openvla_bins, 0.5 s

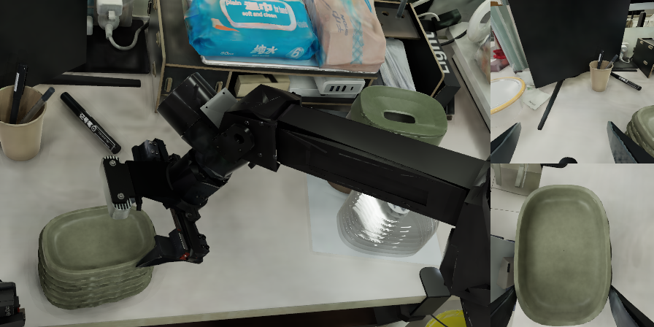R -137 84 790, -67 58 46, -32 -79 53, 87. L -324 109 647, -32 -70 64, 93 -8 37, 88. Camera 772, 21 -61 -76

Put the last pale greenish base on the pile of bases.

144 115 90 128 128 128 255 128 128 128 128 128 128 255
